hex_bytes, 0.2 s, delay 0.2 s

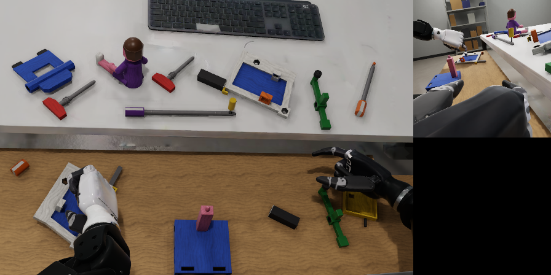R 327 724 469, -100 2 5, 5 15 99, 56, tips -22 81 169, -24 151 176, -27 102 120, -46 104 116, -64 103 111. L -128 759 372, -65 72 25, 35 0 94, 32, tips -6 89 165, -5 142 176, 7 99 122, 26 105 118, 44 109 116. Camera 713, 12 81 58, 99 -14 0

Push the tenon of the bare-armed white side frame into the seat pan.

8008008008008008005D88008008008008008008008008008008008008008008007FE7F78137FE7FF80B975800800800800800800800800800800800800800800800
